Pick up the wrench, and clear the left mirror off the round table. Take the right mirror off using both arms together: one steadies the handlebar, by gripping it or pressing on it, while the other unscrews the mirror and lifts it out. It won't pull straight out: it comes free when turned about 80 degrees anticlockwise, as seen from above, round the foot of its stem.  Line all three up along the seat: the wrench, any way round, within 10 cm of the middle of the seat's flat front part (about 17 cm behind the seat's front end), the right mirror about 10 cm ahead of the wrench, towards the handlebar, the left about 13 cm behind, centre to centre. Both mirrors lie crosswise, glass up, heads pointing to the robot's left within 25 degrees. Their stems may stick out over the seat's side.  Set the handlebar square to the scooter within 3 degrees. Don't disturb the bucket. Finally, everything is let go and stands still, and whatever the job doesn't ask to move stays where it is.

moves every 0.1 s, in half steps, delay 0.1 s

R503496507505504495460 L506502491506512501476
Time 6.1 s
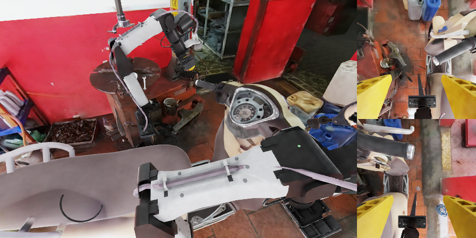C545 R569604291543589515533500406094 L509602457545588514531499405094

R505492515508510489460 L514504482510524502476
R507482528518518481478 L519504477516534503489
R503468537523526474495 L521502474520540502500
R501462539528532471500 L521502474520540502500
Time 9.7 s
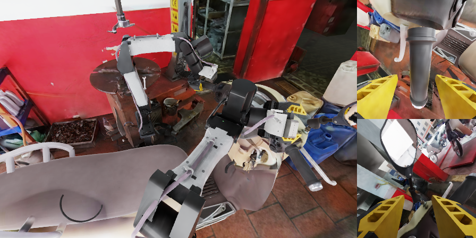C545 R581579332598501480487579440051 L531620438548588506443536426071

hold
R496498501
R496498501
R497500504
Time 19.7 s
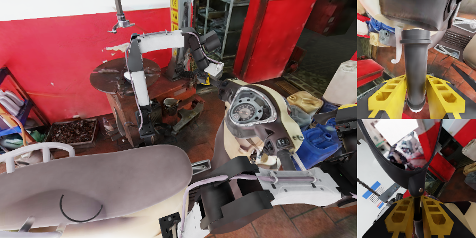C545 R607567338522481596566575500010 L538617441545589504432537436032

R490452500504504480491
R490458500503504482491
R492466500503504484491
R494470501503506486491
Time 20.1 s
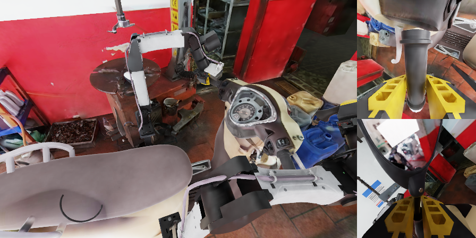C545 R606564338521480596568573500010 L538617441545589504432537436032

R494472501503506486491
R494470499503506484491
R492468500503506482491
R492468500503506482491
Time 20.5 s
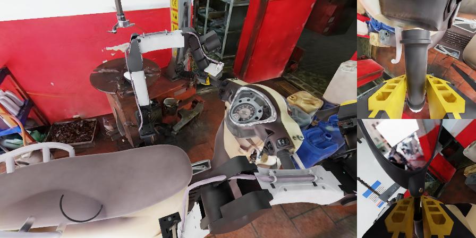C545 R606565338521480596567574500010 L538617441545589504432537436032

R492468498503506482491
R492468498503506482491
R492468500503506482491
R492468500503506482491
R492468498503506482491
R492468498503506482491
R492468500503506482491
R481464503501506482491 L500500500502500498529
R471460505499504482491 L500502500502500498529
R435452510492504476491 L498502500500500498523
R397436517488502469491 L480512496497494507500
R348432526482500454491 L480512496495492507500
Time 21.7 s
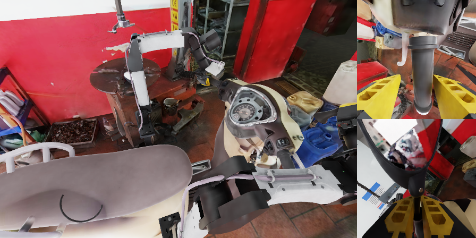C545 R605567339523487597560580496010 L541615442550587505432542441059

R321436531478498443491 L478512496495492507500
R322468535473498438491 L476506495495490507500
R343500535472500436491 L472500495494490509500
R367538534468500435491 L463482493493490507500
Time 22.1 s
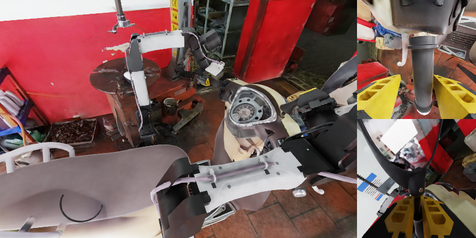C545 R575563346515499599570571490010 L541616442549587504431542441059

R384562533465500438491 L454462493493490507500
R396576531463498438491 L436442506492478500483
R401580528461496438491 L419432519490468498483
R406586523459492437491 L386446543484444499491
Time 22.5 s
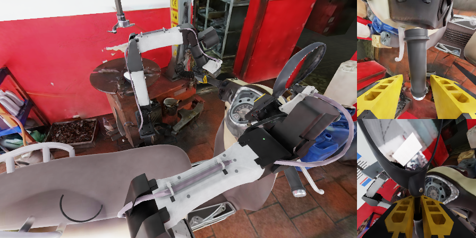C545 R556577352511519598581556480010 L533612443544590505431537438043

R409592519457488439491 L368458560478426496500
R414598514454484440491 L360486571474410497500
R419602509454482442491 L359520569469404504500
R424604504452480444491 L369548567464400509500
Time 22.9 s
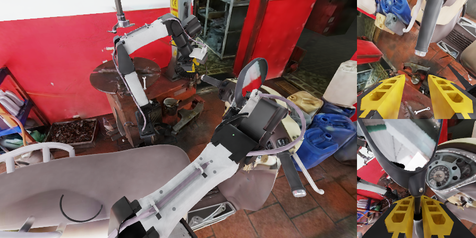C545 R538595356506543590592533479010 L513605458545588517462535414042

R427604500451478448491 L378560564464400509500
R430602495451478448491 L382566561464400507500
R435600490451476450491 L385566557464398505500
R438596484452478452491 L388568554465398503500
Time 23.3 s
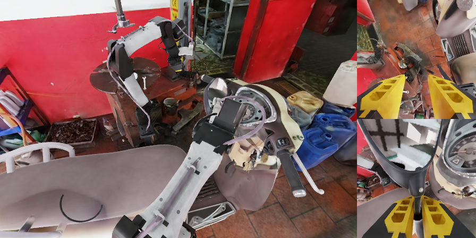C545 R523614356503568573599509488010 L495615473530593523508521403042

R442592485454478453491 L392568553467400502500
R444596485454478454491 L393572551467400500500
R444602483452480454491 L391578550467398500500
R445604479452480454491 L388584544465398499500
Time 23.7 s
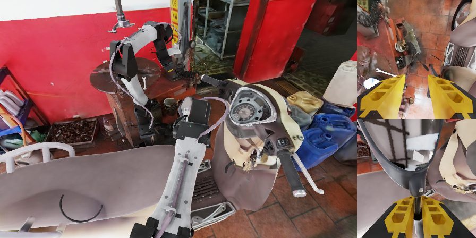C545 R509629353507584553599488506010 L476625486519595525555511417042

R445602477454482454491 L387584539467398500500
R452600473457484457491 L383582535467398500500
R457598469463488458491 L380580530469396500500
R475592473474494466491 L375582525469394500500
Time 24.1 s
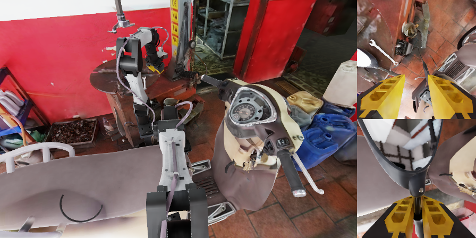C545 R497646349518594530592473528010 L457637498509598520588501452042

R490586480484498475491 L374580521471394501500
R506574491495504483491 L371582516471394501500
R509568496500504488491 L371580516471394501500
R509552494502504490491 L382570518475402501500
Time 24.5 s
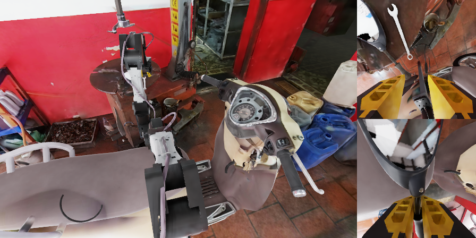C545 R494660348524594523589469532010 L435651504504599510600496500042

R508540491502502492491 L394556522481410503500
R507526493502502492491 L424534516487430504500
R507520493502502492491 L446520506491446504500
R506516491500500492491 L474504499493464505500
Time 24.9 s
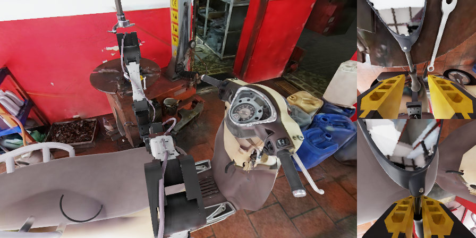C545 R495663348525594524590468531010 L421660508503600504594496534042

R506516489499500494491 L487496493495474505500
R506514489499500494491 L494494491493480505500
R507514487499500494491 L494494491493484505500
R507514487497500493491 L494494491493484505500
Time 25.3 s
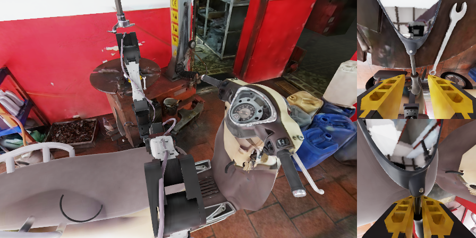C545 R495663348525594524590468531010 L420660509502600504592496538042

R507514487497500493491 L494496487493484505500
R507514487497500493491 L494498487493484505500
R507514487497500493491 L495498485493484505500
R507514487497500493491 L497498485493486505500
R505514487497500493491 L497498485491486504500
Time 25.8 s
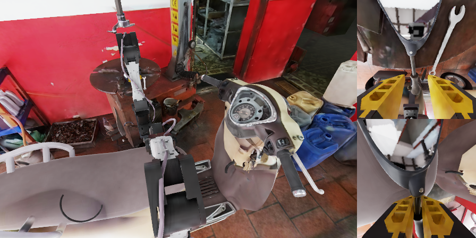C545 R495664348526593525589467530010 L420660509502600505592496538042

R505512487 L495498485491486504500
R505510487 L495498485491486504500
R505510487 L497498485491486504500
R505510487 L497498485491484504500
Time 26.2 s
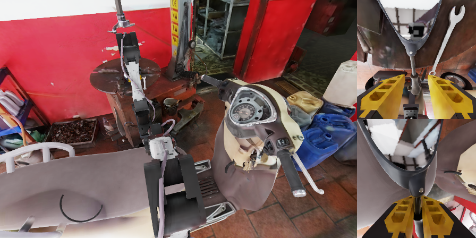C545 R495664348528593526589465530010 L420660509502600505592496538042

R505510487 L495498485491484504500
R503510486 L497498485491486504500
R502508490 L497498485491486504500
R500508490 L497498485491486504500
R500508490 L497498485491486504500
R500508490 L497498485491486504500
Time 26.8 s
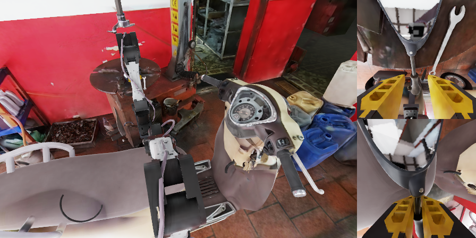C545 R495664348528592526589464529010 L420660509502600505592497539042

R500508490 L496496489493488505500
R500508490 L497496493497490504500
R502508490 L499498496498494502500
R502508490 L503498496
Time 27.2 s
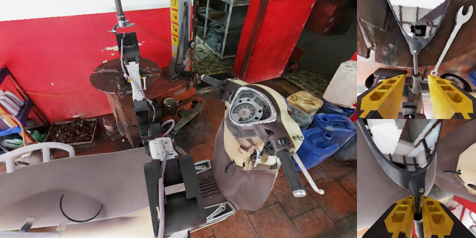C545 R495664348528592526589464529010 L419660508500600503590499543042

R502508490 L503498496
R500508490 L503498496
R500506490 L503500496
R502506490 L503500496
R502506492 L503500496
R500506492 L503500496
R502506492 L503500496
R502506492
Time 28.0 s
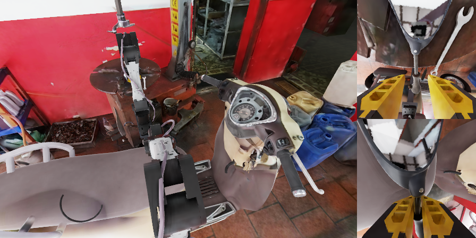C545 R495664348528592526589464529010 L419660508500600502590499544042

R502506492
R500506492
R500506492
R502506492496498501519
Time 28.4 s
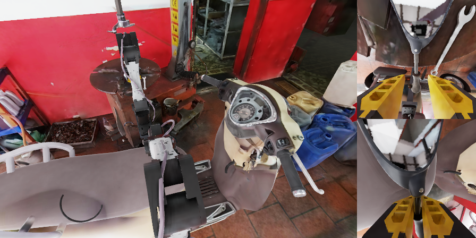C545 R495664348528592526589464529010 L419660508500600502590500544042

R502506492496498501519
R498502498498498502514
R492488519507500503500
R492486521507500503500
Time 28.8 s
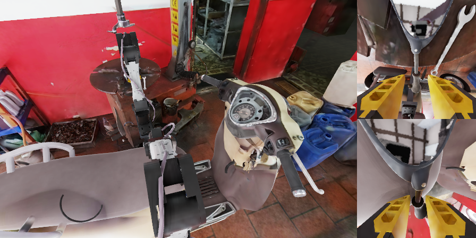C545 R496667344530593521588465532027 L419660508500600502590500544042

R494486521507500503500
R492486521509500504500
R492484523509500504500
R490474520509500504500
R486464520509500504500
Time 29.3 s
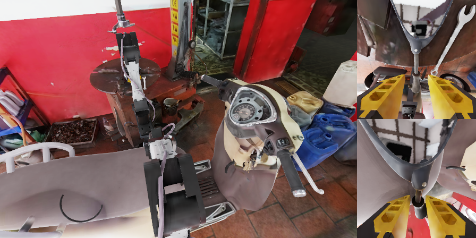C545 R497667343530593519588465532027 L419660508500600502590500544042

R479440516513500505500
R472416521517500507500
R480396519525502509500
R491388515529506510500
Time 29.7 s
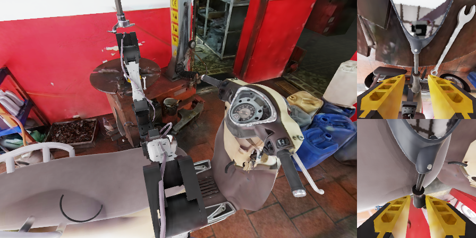C545 R496662338532594514586465537028 L419660508500600502590500544042

R511402498529506510500 L497512504
R522416492527504509500 L494522509502498500500
R529428485525502509500 L492530509
R539438475519502508500 L495532507
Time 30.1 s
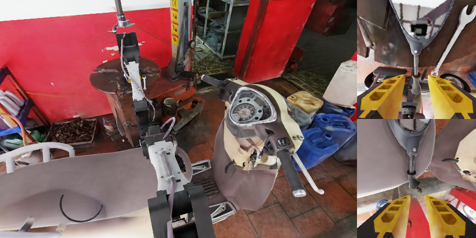C545 R500651331531593519588465533028 L418662509499600502590500544042

R543448466515500507500 L496532499
R546452462511498504500 L497534495
R526462481511494504500 L500528490
R526462481511494504500 L501532484494498497500
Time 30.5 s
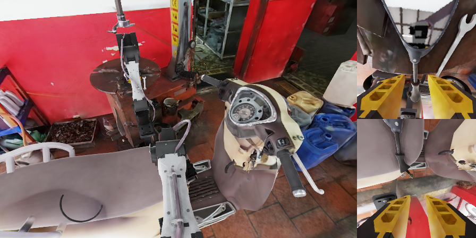C545 R508645323530593519589465530028 L418665512499600504590499544042

R534460470511494504500 L501532484494498497500
R542456463511496504500 L501534484494498497500
R528460479514492503500 L501530484494498497500
R521464488512490502500 L501528482
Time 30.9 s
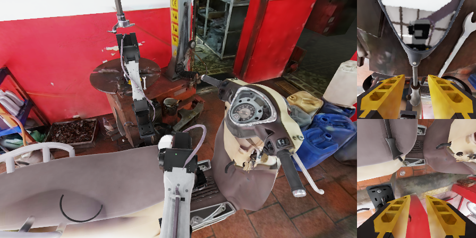C545 R515642315530594518590466529028 L418667512499600503590499544042

R520464490512490502500 L501526484
R520462492514492503500 L503526482
R517460497514490501500 L503526484
R514460503516490499500 L501524482
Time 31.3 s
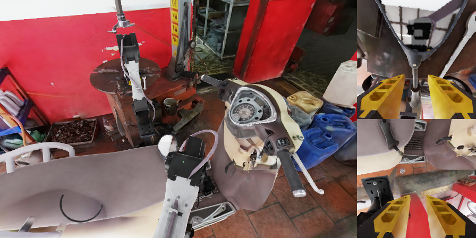C545 R518641309528595516590468530028 L418668512499600503590499544042

R513458509516492499500 L501524484
R512458510519492497500 L503524482
R512456512519494497500 L503522482
R512454512519494496500 L501522482
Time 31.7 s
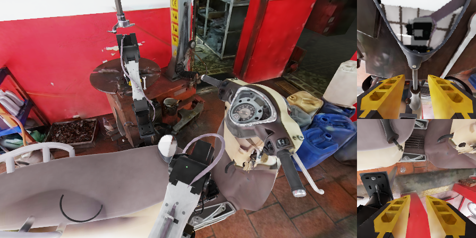C545 R520641307527595516590469531028 L418669512499600503590499544042

R512452512519494496500 L501522484
R511454516519496496500 L503522484
R508456520519496496500 L503520482
R506458522520496494500 L503518482
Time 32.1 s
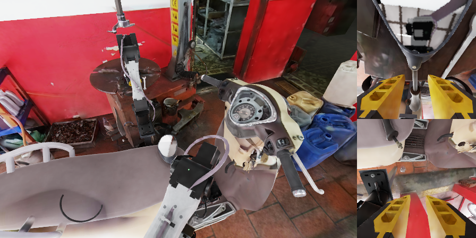C545 R521640305526595517590470533028 L418669512499600503590499544042

R506460522520498494500 L503518482
R506458522520500494500 L503518484
R506460522520500494500 L503518484
R506460522520500494500 L501518484
R506460522520500494500 L501518484
R506460522520500494500 L503518484
R508460520520500494500 L501518484
R508460520520500494500 L501518484
R506460522519500496500 L503518484
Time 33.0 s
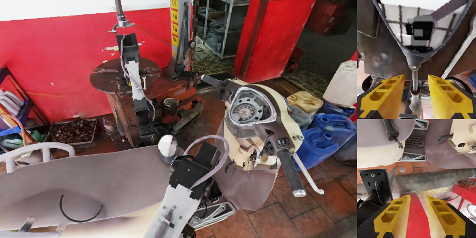C545 R521640305526595517589469533028 L418669512499600503590499544042

R506460522519500496500 L503518484
R500500500500500500500 L500500500500500500500
hold
R502498502
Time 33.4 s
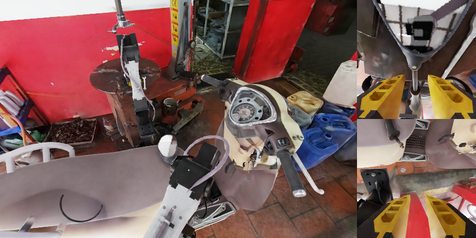C545 R520642304524596515590472534028 L418669512499600503590499544042

R506486511509502498500
R506482511509502496500
R506484511509500496500
R506482511509500496500 L501506496
R506482513509500496500 L500510492498498500500
R508482514509502496500 L500510492
R508482514511502496500 L500514488
R508482514511500496500 L501520484496498499500
